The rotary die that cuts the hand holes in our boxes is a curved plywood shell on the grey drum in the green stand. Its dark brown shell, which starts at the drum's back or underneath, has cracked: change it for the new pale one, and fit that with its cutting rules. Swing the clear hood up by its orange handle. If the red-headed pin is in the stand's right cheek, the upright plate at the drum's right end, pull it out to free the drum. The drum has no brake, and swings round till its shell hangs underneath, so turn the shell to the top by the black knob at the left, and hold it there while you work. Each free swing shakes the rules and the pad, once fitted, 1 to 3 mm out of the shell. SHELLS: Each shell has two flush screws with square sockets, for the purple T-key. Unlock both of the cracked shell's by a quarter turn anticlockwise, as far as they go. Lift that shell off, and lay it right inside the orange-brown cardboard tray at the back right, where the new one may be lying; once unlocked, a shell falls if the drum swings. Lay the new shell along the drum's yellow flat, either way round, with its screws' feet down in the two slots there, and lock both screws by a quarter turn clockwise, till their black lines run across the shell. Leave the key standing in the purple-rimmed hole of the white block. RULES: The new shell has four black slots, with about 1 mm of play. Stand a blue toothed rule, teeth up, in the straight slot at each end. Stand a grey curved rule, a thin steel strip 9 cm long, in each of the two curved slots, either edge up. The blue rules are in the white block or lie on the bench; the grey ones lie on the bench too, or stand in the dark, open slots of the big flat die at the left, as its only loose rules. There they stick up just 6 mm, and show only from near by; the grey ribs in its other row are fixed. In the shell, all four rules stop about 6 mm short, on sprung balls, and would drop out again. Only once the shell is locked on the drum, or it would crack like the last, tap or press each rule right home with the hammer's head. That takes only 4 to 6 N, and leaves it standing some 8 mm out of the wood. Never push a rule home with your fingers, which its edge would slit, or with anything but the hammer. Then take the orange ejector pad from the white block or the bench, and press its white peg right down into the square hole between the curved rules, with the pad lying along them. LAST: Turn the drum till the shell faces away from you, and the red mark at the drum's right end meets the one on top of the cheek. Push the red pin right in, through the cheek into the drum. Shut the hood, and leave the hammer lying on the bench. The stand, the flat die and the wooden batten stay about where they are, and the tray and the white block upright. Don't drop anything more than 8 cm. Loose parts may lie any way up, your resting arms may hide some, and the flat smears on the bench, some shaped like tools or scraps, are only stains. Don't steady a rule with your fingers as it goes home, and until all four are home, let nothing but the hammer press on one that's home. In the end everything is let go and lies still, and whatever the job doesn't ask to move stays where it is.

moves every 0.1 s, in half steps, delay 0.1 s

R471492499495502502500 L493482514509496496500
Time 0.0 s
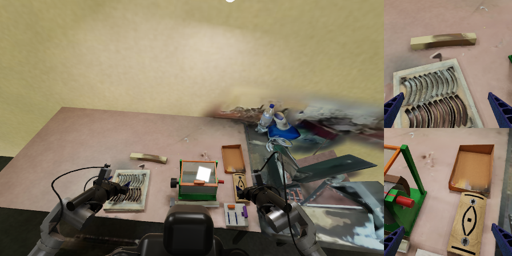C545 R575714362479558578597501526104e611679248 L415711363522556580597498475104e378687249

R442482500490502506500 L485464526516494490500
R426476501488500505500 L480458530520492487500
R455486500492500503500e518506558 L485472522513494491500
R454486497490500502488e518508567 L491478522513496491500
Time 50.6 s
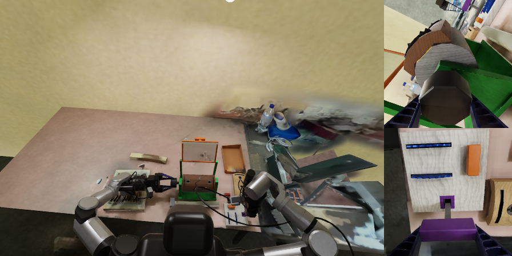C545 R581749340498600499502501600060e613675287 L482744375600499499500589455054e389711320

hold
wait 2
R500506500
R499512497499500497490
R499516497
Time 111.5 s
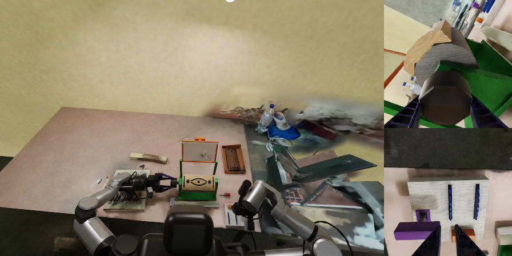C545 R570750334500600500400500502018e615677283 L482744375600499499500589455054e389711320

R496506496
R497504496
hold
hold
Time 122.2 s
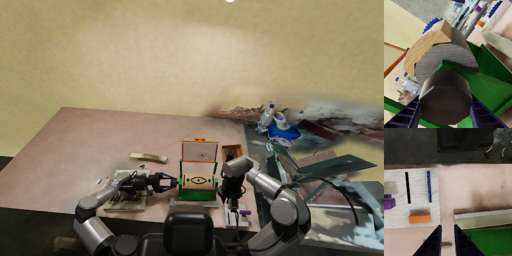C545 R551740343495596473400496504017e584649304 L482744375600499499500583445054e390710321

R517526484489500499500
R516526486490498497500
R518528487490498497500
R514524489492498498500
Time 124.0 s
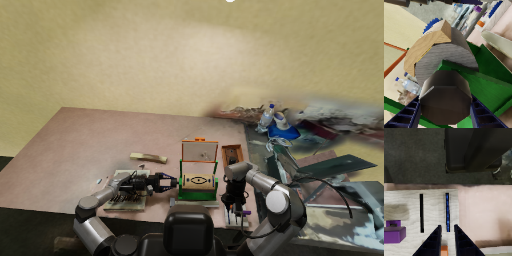C545 R558752337499591459400500503017e585654311 L482744375600499499500583445054e390710321

R502544487
R501538489
R500532491
R502528492
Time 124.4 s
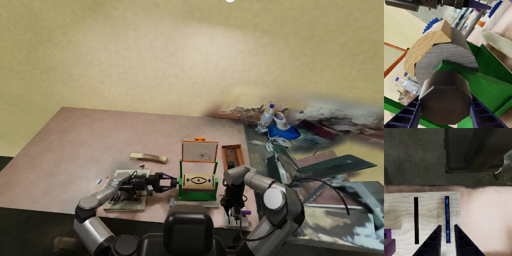C545 R558760335499591458400500503017e585656313 L482744375600499499500583445054e390710321

R500516496
R501506498
R500500500499500502482
R500500500499500502482
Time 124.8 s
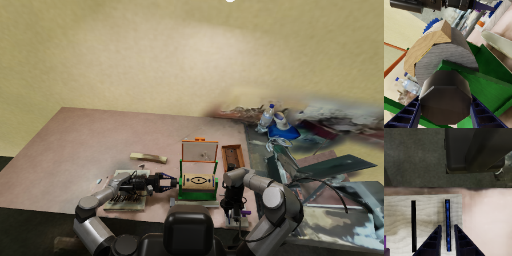C545 R559763334499591458400500503012e585657314 L482744375600499499500583445054e390710321

R500500500500502500493
hold
hold
hold
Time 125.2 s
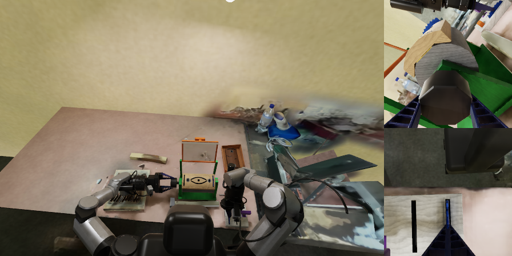C545 R559763334498591458400500503002e585656314 L482744375600499499500583445054e390710321

R498482499
R498464499
R499456502
R501456503
R499474502
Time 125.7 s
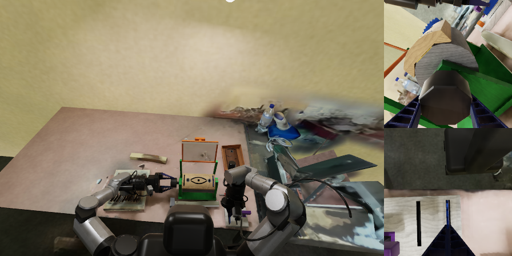C545 R559756334499590457400500503002e585655312 L482744375600499499500583445054e390710321

R498492504
hold
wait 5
R490492506504484506498 L500500500484500501490
R479484512508468511498 L500500500470500501490
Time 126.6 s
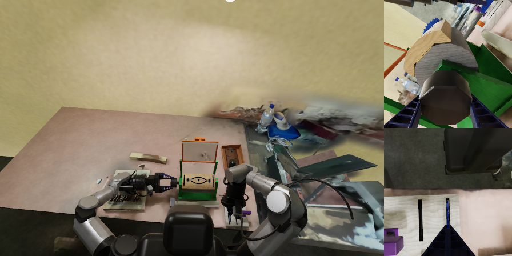C545 R558754334499591458400499501002e585654311 L482744375600499499500582443054e390710321

R473478518509462509498 L500500500482500500490
R471476517508462506498
R470474521507462504498
R470470521506460501498
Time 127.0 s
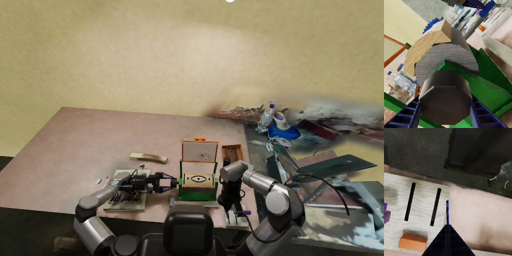C545 R553750337504593463403494475002e583653311 L482744375600499499500576435054e390709321

R467468522506460501498
R467468522507460504498
R466470523507462504498
R466470523506462501498
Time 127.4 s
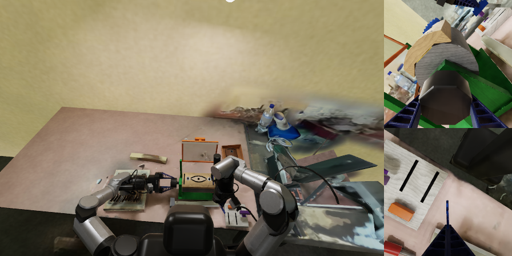C545 R546744341512594469415494448002e577650313 L482744375600499499500576435054e390709321

R466470523506460501498
R466468523507460504498
R467470522507462504498
R467470522506462501498
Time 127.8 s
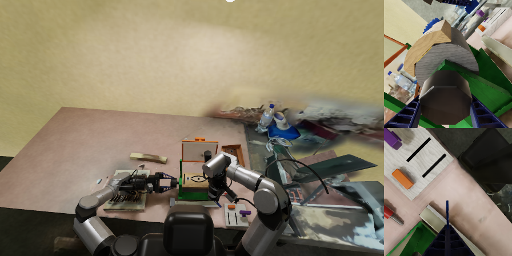C545 R539738346518596477433495426002e572649314 L482744375600499499500576435054e390709321

R467472522506460501498
R466472523506460501498
R467472522506462501498e486504511
R467472522506462501498e488506512
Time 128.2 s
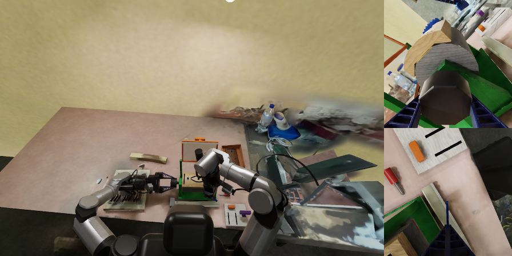C545 R533732350523596487457498410002e567648315 L482744375600499499500576435054e390709321

R467476522506460501498
R467476522506460501498
R468476520504460500498
R468476520505462498498
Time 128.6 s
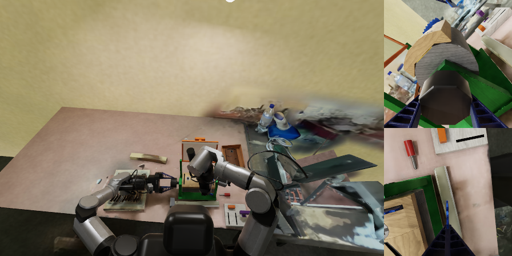C545 R526727354525597497485501401002e563648316 L482744375600499499500576435054e390709321

R468478520507462499498
R470478521506462501498
R470480521507460499498
R468480520505462498498
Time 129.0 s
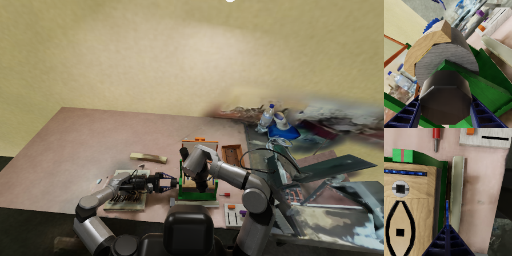C545 R520723358525597508514505401002e559648317 L482744375600499499500576435054e390709321

R469482518505462498498
R471482519505462498498
R471484519506460496498
R471484519506462496498
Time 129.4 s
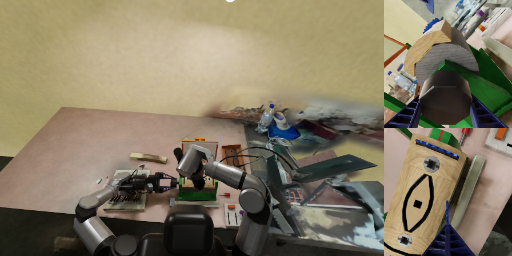C545 R514719362523596518542508409002e556647317 L482744375600499499500576435054e390709321

R469486518506462496498e494508508
R471486519506462496498e496508509
R471490514504460496498
R472490515506462496498
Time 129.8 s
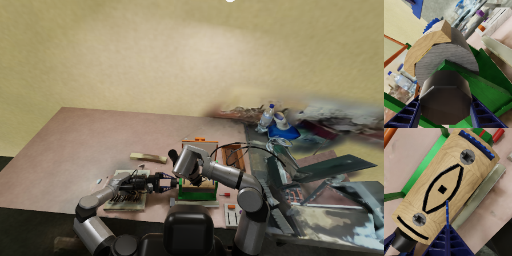C545 R508717366519594528566509425002e554648318 L482744375600499499500576435054e390709321

R471492517506462496498
R474492516505462494498
R475494514505462494498
R474494516506462496498
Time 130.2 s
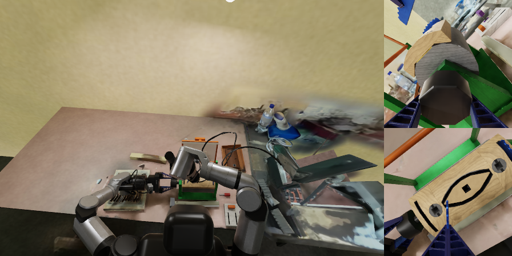C545 R503715369514592537584509447002e553649319 L482744375600499499500576435054e390709321

R475498514506462496498
R478500513507462495498
R481506511506462492498
R482512509507462490498
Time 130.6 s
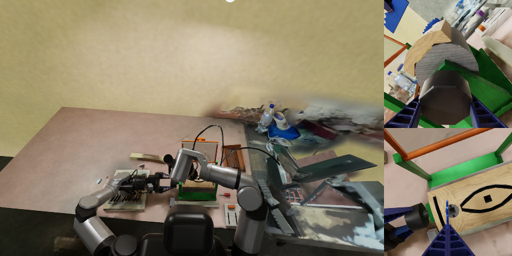C545 R498715372506590544596507473002e554649320 L482744375600499499500576435054e390709321

R487518507508468488498
R493520505508474488498
R494518504505478489498
R497512501503486495498
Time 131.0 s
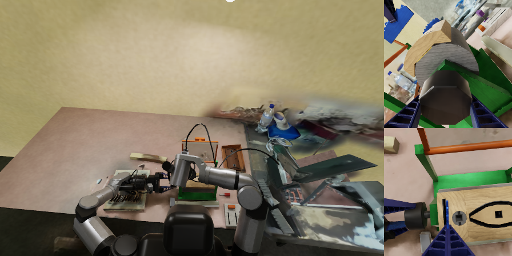C545 R496718373503587549600500495002e554650321 L482744375600499499500576435054e390709321

R499510502
R501510503
R501512503
R502512501
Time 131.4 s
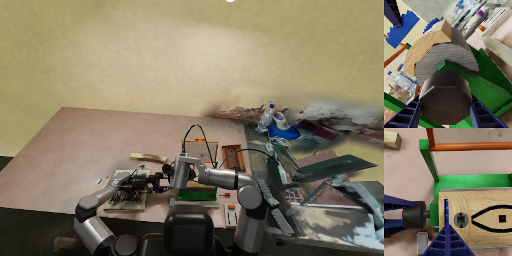C545 R495720373502587550600498499002e554651321 L482744375600499499500576435054e390709321

R502512501
R501508503
hold
hold
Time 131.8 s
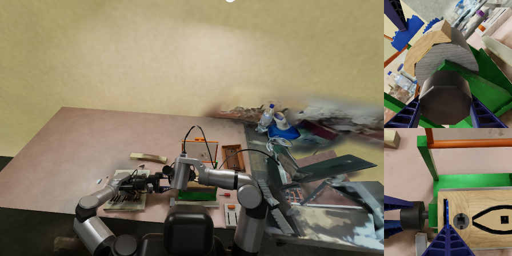C545 R495722374502587550600498499002e554651322 L482744375600499499500576435054e390709321

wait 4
R497504501
R495508502
R496510503
R499512502
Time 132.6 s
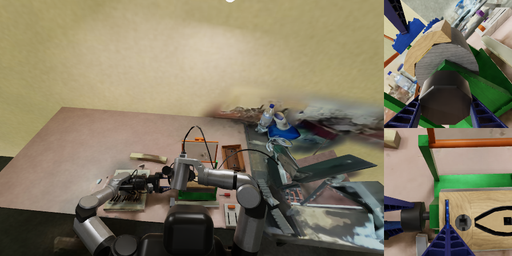C545 R495723374502586550600498499002e554651322 L482744375600499499500576435054e390709321

R500508500
R500508500
R501510503
R502510501
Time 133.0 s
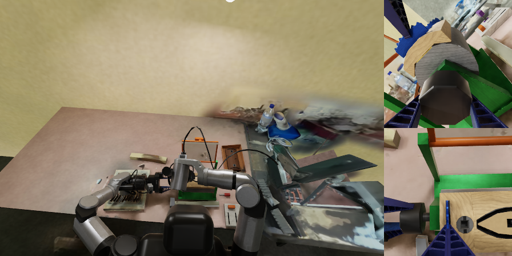C545 R495724374502586550600498499002e554652323 L482744375600499499500576435054e390709321

R501506498
R500502496
R501502494
R499502493
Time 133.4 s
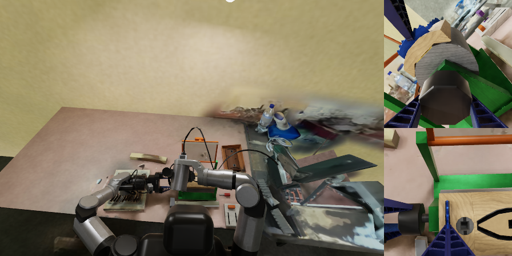C545 R495725375502586551600498499002e554652323 L482744375600499499500576435054e390709321

R500502496
R500502500
Re500508509
Re500508509
hold
